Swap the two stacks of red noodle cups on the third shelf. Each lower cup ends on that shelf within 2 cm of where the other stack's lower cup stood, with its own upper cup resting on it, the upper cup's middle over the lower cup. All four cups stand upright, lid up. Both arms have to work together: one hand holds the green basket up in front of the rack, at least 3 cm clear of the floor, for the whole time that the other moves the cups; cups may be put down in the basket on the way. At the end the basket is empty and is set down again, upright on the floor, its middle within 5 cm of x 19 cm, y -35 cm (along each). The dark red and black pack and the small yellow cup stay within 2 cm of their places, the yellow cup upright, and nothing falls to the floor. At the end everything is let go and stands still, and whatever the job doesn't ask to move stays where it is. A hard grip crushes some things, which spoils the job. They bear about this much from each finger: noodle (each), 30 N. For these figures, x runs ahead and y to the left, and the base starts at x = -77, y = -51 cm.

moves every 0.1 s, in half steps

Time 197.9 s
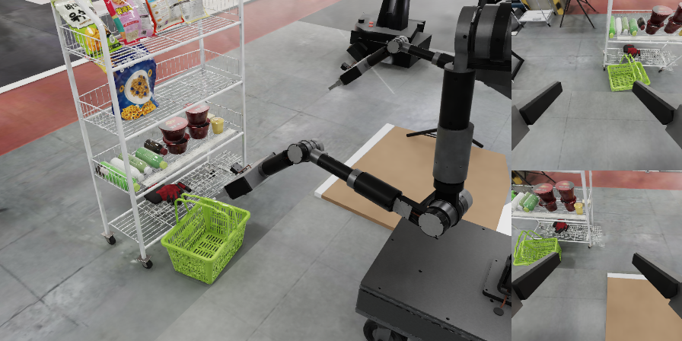C534 R580701700439568540556501583082e703660625 L475705523438567541556502583082e592661438 E500552

R498492489501500502500 L510498508
R496484476503502505500 L521496513499500498500
R494468451507504510500 L550488531497500495500
R488452429509504513500 L571480548496498493500
R484438405512504518500 L591474564496498491500
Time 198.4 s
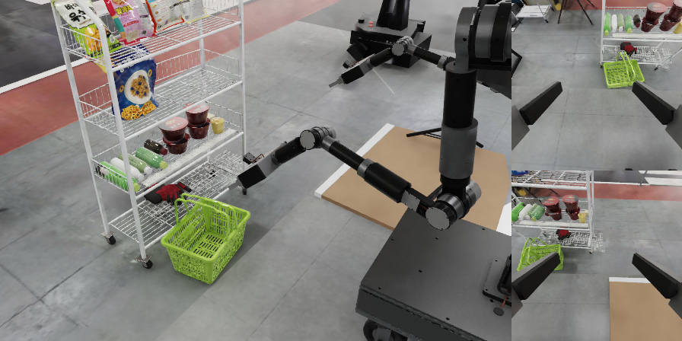C534 R578692689435560547558499581082e705661612 L487700531440570538556502583082e600662446 E500552

R483428386515506522500 L606472575495498489500
R485428378513506520500 L611468579495498489500
R483426379513506520500 L614468582495500489500e519498535
R484424380515508522500 L614466582496500491500e501498526
R485428382515508522500 L611466582494502492500
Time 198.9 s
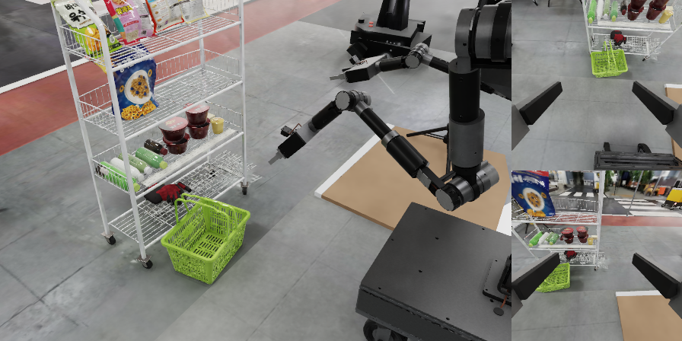C534 R574673662430540559563498577082e707658579 L514693549446577533554501584082e609661459 E500552

R485440396510506518500e505460390 L610468580493500490500
R488450411507504514500e506462416 L613468581496498491500e507490553
R492462442510502510500 L614468580496498491500e490490546
R494480463502502506500 L610468578494502492500
R499492484e508506509 L593470570494500492500
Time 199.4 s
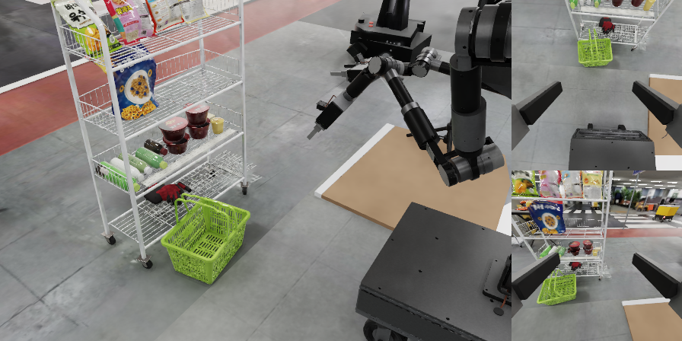C534 R571661641428527564566500575082e707648556 L547683573455585528553500585082e614657477 E500552

R499498496e517524539 L581474559496498493500e468488546
L553482539e455496523
L527488523498502501500
Re508514523 L513500508
Re508514523 L503504501e484502498
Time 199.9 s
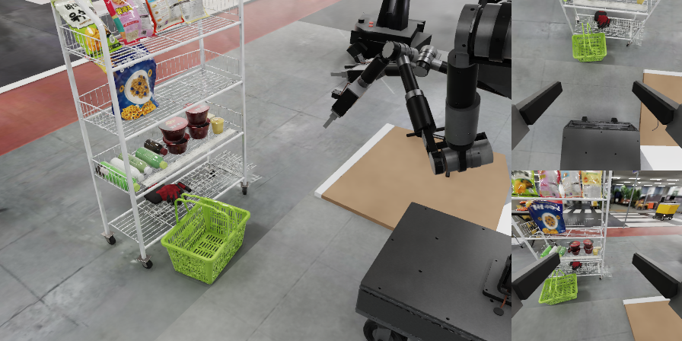C534 R571661641428527564566500575082e709652562 L558679581457586527552499585082e610655484 E500552

L498504497e482504495
L496502498
L498504497
L499506496
L501504497
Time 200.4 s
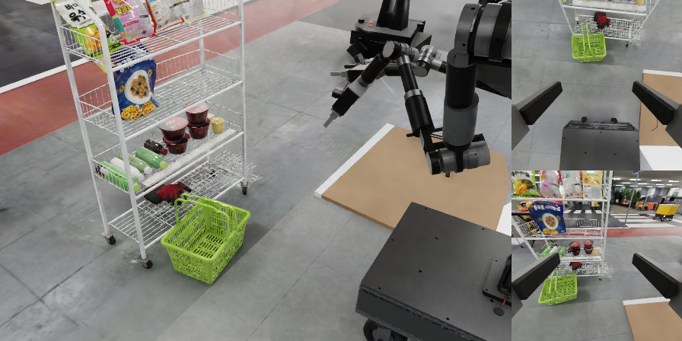C534 R571661641428526564566500575082e709652563 L558679581457586527552499585082e608655484 E500552

hold
hold
R500516500e501516502 L500516500e500514500
R500528500e501530502 L500528500e500528500
R500536500e503536501 L500536500e500534500
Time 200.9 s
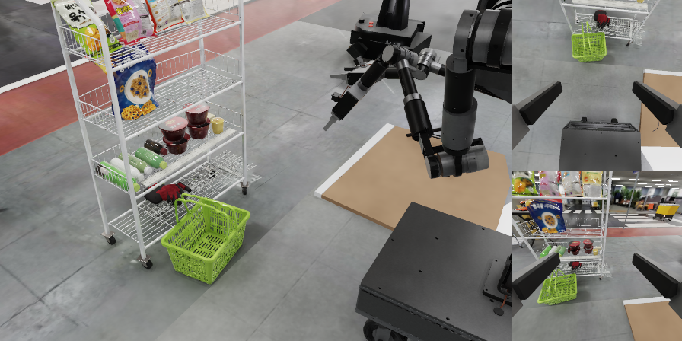C534 R571663641428526564566500575082e709655564 L558681581457586527552500585082e608657484 E500552

R500536500e502534499 L500536500e500534500
R500536500e502536499 L500534500e500536500
R500536500e500536500 L500534500e500536500
R500534500e503536501 L500536500e500536500
R500534500e502536499 L500536500e500534500
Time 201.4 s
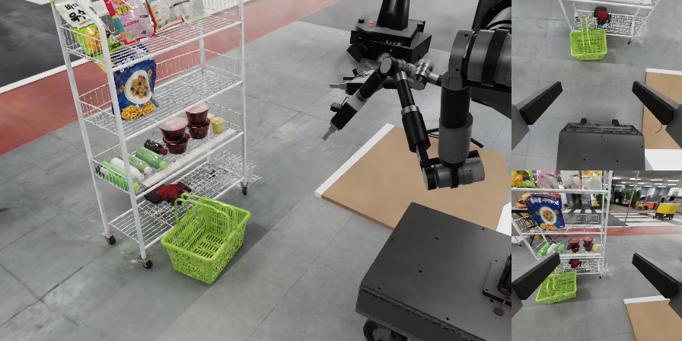C534 R571673641428526564566500575082e710665564 L558691581457586527552500585082e608667484 E500552

R500536500e502536499 L500536500e500536500
R500536500e502536499 L500534500e500536500
R500536500e503534501 L500536500e500534500
R500536500e503534501 L500536500e500534500
R500536500e502536499 L500534500e500536500
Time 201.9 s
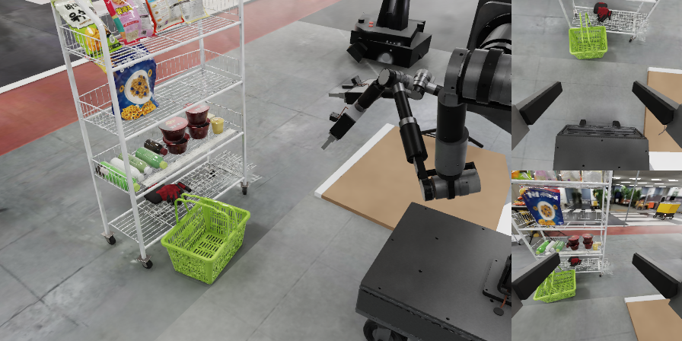C534 R571681641428526564566500575082e710673564 L558700581457586527552500585082e608676484 E500552

R500536500e502536499 L500536500e500536500
R500536500e503536501 L500536500e500536500
R500534500e503536501 L500534500e500536500
R500536500e502536499 L500534500e500536500
R500536500e502534499 L500536500e500536500
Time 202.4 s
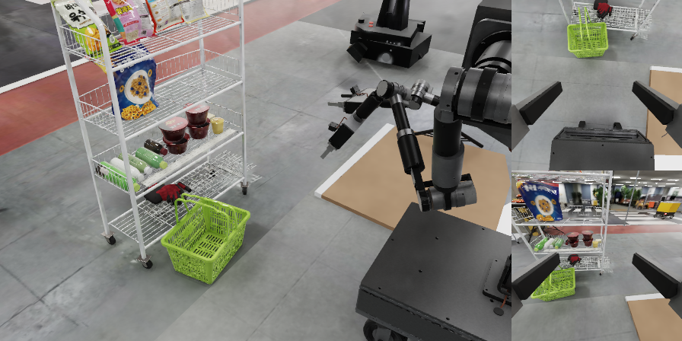C534 R571690641428526564566500575082e709682564 L558709581457586527552500585082e608685484 E500552

R500534500e502534499 L500536500e500534500
R500536500e503536501 L502534499e500534500
R500536500e503536501 L502536499e500536500
R500536500e502536499 L500536500e500536500
R500536500e502536499 L500534500e499534503
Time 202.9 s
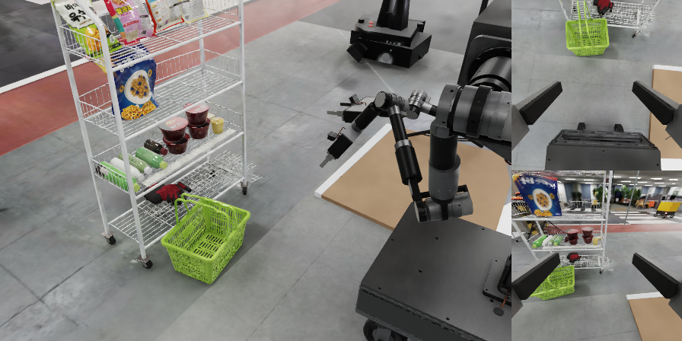C534 R571699641428526564566500575082e709691564 L558717581457586527552500585082e608693484 E500552

R500534500e502536499 L500534500e500534500
R500534500e503536501 L500536500e500534500
R500536500e503536501 L500536500e500534500
R500536500e502536499 L500536500e500536500
R500536500e502536499 L500536500e498536501
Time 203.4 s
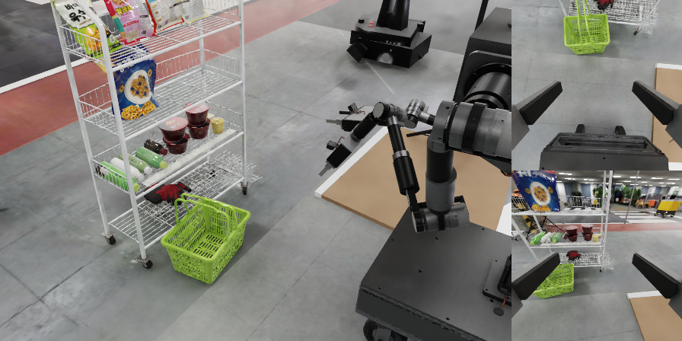C534 R571707641428526564566500575082e709699564 L558725581457586527552500585082e608701484 E500552

R500536500e502536499 L500534500e500534500
R500536500e502534499 L500534500e501534502
R500536500e502536499 L500536500e500534500
R500534500e503536501 L500536500e500536500
R500534500e503536501 L500534500e500536500
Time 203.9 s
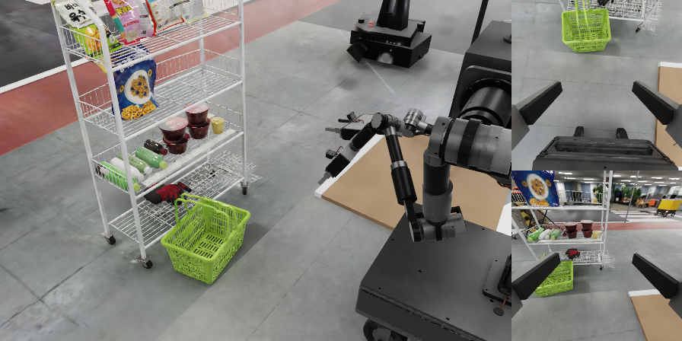C534 R571716641428526564566500575082e709708564 L558735581457586527552500585082e608711484 E500552

R500536500e502536499 L500534500e498534501
R500536500e502534499 L500536500e500534500
R500536500e502536499 L500536500e501534502
R500536500e502536499 L500536500e501536502
R500536500e502536499 L500536500e498536501
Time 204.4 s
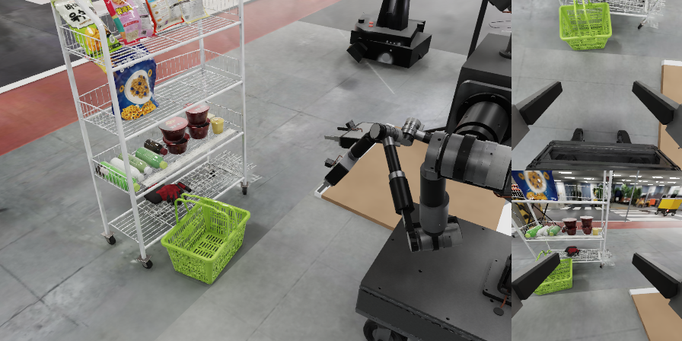C534 R571725641428526564566500575082e709717564 L558744580457586527552500585082e608720484 E500552

R500534500e503536501 L500536500e498534501
R502534499e503534501 L500534500e500534500
R502536499e502534499 L500534500e501534502
R501536502e500536500 L500536500e501536502
R500536500e500536500 L500536500e500536500
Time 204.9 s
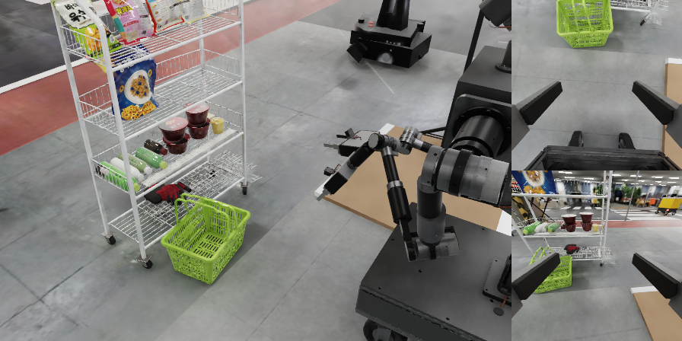C534 R571734641428526564566500575082e709726564 L558753580457586527552500585082e608728483 E500552

R500536500e500536500 L500536500e498534501
R500534500e500536500 L500534500e500534500
R500534500e500536500 L500534500e500534500
R500536500e500534500 L500536500e500534500
R500536500e500536500 L500536500e500534500
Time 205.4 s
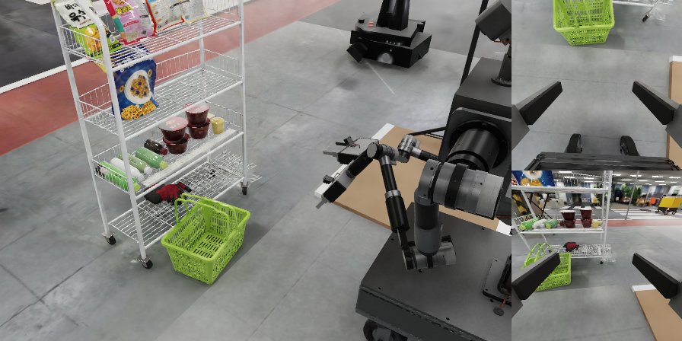C534 R571742641428526564566500575082e709735564 L558761580457586527552500585082e608737484 E500552

R500534500e500536500 L500534500e498536501
R500534500e500536500 L500534500e500536500
R500536500e500536500 L500536500e500534500
R500536500e500534500 L500536500e500534500
R500536500e500536500 L500536500e500534500
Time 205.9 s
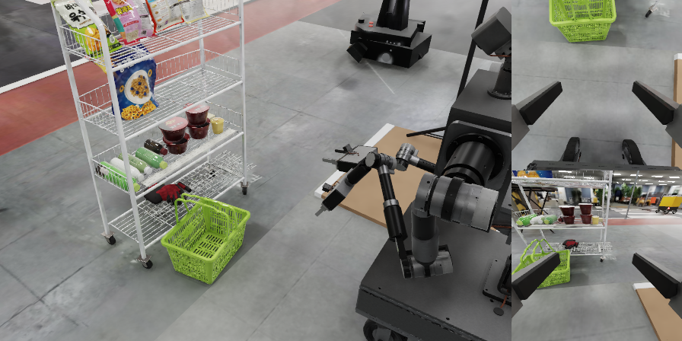C534 R571751641428526564566500575082e709743564 L558770580457586527552500585082e608746484 E500552

R500534500e500536500 L500534500e501534502
R500534500e500536500 L500534500e500534500
R500524500e500524500 L500524500e500524500
R500512500e500512500 L500512500e500512500
R500506500e500508500 L500506500e499506503
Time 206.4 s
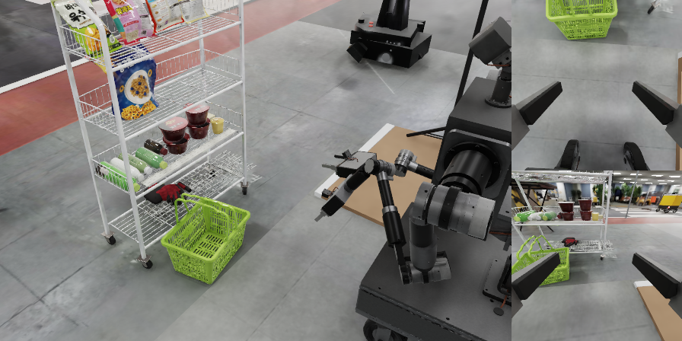C534 R571757641428526564567500575082e710749564 L558775580457586527552500585082e608751483 E500552

R500504500e499508498 L500506500e499508503
R500504500e499510498 L500506500e499510503
R500506500e499512498 L500506500e501512504
R500508500e500510500 L501506502e501508502
R500506500e499506498 L500504500e501506502
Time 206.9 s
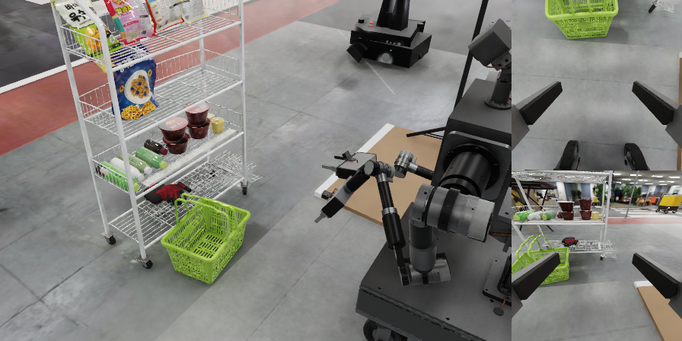C534 R571758641428526564566500575082e710750564 L558777580457586526552500585082e608752483 E500552

R500506500e499508498 L500504500e501508502
R500506500e499510498 L500506500e499510503
R500506500e498512497 L500506500e499512503
R498506501e500510500 L500506500e501508502
R500504500e500508500 L500504500e501506502
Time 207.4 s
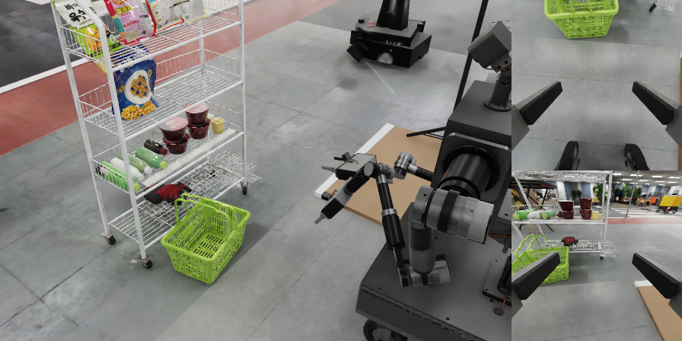C534 R571759641428526564566500575082e710751564 L558778580457586526552500585082e608754483 E500552

R500506500e501508497 L500506500e499508503
R500506500e499510498 L500506500e499510503
Re499510498 Le499510503
Re500506500 Le501504502
Re500500500 Le500500500
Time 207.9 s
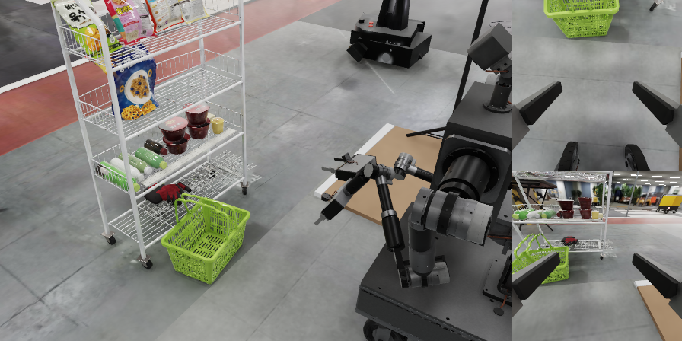C534 R571760641428526564566500575082e709752564 L558779580457586526552500585082e607755483 E500552

Re500500500 Le500500500
Re500500500 Le500500500
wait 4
B505501500
B510501500
B515502500
B518503501
B519503501
B519503501
